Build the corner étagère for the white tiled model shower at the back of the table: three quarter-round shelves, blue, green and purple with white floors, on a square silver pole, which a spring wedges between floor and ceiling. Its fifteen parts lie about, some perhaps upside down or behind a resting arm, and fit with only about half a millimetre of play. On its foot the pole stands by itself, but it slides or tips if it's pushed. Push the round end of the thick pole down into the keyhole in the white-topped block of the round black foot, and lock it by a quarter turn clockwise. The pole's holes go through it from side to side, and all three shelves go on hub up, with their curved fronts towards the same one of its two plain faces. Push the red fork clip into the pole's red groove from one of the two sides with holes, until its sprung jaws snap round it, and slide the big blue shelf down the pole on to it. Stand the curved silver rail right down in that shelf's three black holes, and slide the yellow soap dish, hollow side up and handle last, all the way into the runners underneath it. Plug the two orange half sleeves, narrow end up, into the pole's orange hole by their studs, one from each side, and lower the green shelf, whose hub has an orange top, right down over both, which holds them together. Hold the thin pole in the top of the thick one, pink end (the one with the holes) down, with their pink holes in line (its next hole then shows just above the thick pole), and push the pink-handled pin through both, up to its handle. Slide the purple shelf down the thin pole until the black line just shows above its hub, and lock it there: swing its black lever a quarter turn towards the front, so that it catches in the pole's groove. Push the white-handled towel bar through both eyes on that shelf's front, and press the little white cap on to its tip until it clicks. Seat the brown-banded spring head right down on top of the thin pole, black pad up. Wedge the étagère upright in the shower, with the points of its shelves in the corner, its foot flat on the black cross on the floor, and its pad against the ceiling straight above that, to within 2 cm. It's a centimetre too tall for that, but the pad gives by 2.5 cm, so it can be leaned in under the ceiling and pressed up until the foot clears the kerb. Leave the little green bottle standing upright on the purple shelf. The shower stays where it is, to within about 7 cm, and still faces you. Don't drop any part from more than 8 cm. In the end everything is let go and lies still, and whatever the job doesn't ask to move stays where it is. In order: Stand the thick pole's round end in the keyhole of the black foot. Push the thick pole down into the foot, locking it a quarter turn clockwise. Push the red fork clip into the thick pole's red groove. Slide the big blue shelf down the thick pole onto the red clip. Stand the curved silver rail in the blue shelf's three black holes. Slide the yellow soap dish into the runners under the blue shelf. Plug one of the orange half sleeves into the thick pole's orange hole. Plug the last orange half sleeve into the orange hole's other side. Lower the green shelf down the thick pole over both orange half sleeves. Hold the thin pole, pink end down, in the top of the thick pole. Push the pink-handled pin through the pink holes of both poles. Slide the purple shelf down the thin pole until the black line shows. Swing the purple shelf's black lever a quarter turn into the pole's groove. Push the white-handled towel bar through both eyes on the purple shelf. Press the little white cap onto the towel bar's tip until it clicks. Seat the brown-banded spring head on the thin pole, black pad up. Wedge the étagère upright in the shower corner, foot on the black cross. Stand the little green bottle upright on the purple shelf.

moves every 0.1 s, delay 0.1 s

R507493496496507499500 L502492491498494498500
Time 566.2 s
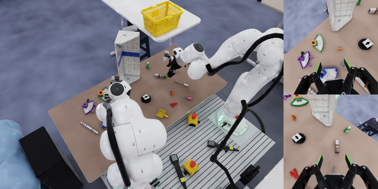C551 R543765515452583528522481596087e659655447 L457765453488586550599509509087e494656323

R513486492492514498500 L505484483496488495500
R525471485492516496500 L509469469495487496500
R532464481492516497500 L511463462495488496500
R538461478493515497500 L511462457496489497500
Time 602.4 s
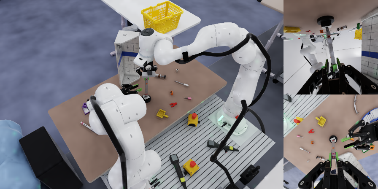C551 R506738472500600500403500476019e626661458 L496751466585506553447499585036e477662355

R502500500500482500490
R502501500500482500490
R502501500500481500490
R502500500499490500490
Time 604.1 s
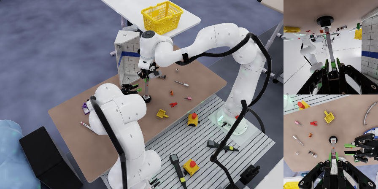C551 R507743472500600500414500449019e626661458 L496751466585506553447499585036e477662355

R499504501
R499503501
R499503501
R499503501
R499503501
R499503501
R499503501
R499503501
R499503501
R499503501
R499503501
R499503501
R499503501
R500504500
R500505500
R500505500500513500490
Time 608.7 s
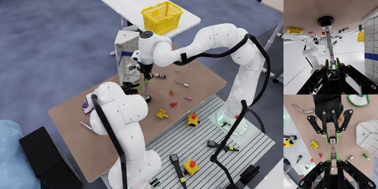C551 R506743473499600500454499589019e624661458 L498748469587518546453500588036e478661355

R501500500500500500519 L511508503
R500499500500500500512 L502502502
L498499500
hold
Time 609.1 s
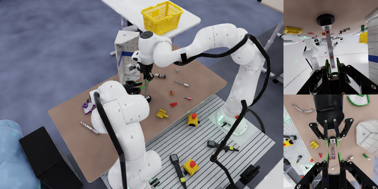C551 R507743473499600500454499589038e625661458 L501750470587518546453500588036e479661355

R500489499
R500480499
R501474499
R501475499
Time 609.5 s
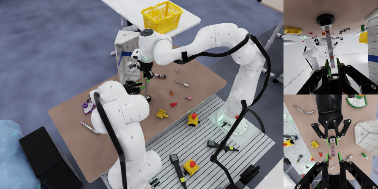C551 R507737472499600501455499589038e625661457 L501750470587518546453500588036e479661355

R501482500499508500500
R502486499499516501500
R504490499499518502500
R505491498498518502500
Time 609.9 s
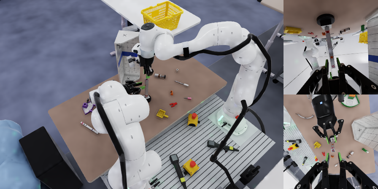C551 R507730472497600500472499596038e627660457 L501750470587518546453500588036e479661355

R507493498498518502500
R508495499498518501500
R509496497498518501500
R510496498498518502500
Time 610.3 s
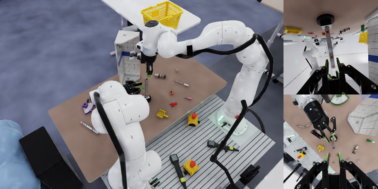C551 R510728472495600498500502600038e631659456 L501750470587518546453500588036e479661355

R511498498498518502500
R513500498498518501500
R513502497498518501500
R513503497497518502500
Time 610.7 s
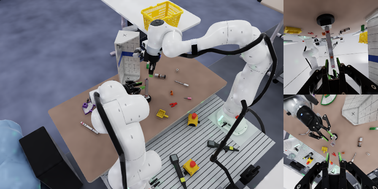C551 R515728471492600497528505596038e638657454 L501750470587518546453500588036e479661355

R515504497497518502500
R516505498497518501500
R515506497497518501500
R515507497497518501500
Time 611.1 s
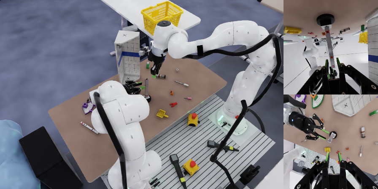C551 R521730470490599495553510584038e645656451 L501750470587518546453500588036e479661355

R517508497497518501500
R518508497497518501500
R517510497497518501500
R517511497497518501500
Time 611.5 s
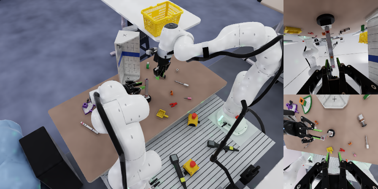C551 R528734469487599494574514566038e653655449 L501750470587518546453500588036e479661355

R517512496497518501500
R518512496496518501500
R518513496496518501500
R517514497496518501500
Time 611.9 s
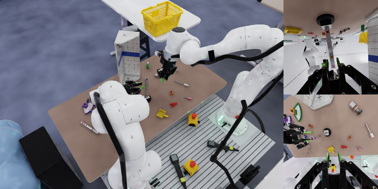C551 R537740468484598492590518539038e662655445 L501750470587518546453500588036e479661355

R517515496496518501500
R517515496496518501500
R517516497496518500500
R516516497496517500500
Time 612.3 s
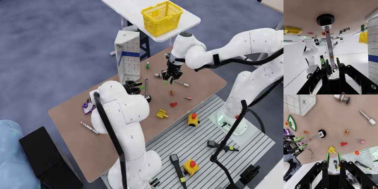C551 R543746467482598491597520514038e668656441 L501750470587518546453500588036e479661355

R516517497496517500500
R516517497496518501500
R516518496496518501500
R515518496495518500500
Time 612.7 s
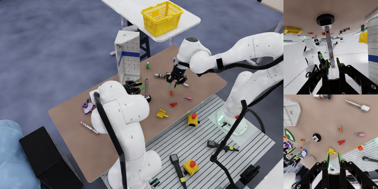C551 R550753466479597490597520486038e673658437 L501750470587518546453500588036e479661355

R514518497495517500500
R512517497495517500500
R512518497495518500500
R511518496495518500500
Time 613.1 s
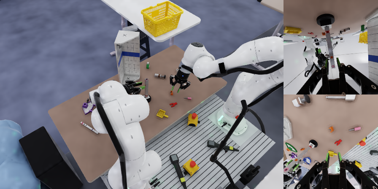C551 R556761465476596488590517459038e677659434 L501750470587518546453500588036e479661355

R510518497495517500500
R510518497495517500500
R508517498495517500500
R507516497495517500500
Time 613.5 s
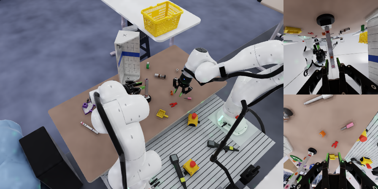C551 R560769464473596487576512436038e679660432 L501750470587518546453500588036e479661355

R505516497494517500500
R504515497494517500500
R501509498497510500500
R499508498497509499500
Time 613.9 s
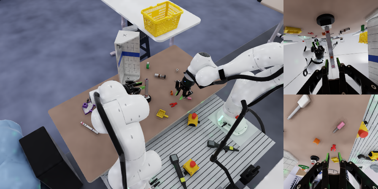C551 R562776463471595486558506419038e678660432 L501750470587518546453500588036e479661355

R499508498495512499500
R500510499496510500500
R499507498498506500500
R497506497499503500500e492499497
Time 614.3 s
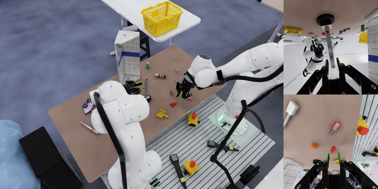C551 R563779463470594486548502412038e676659432 L501750470587518546453500588036e479661355

R497506497499503500500e490498498
R497507499498503500500
R497506499498502500500
R497504499
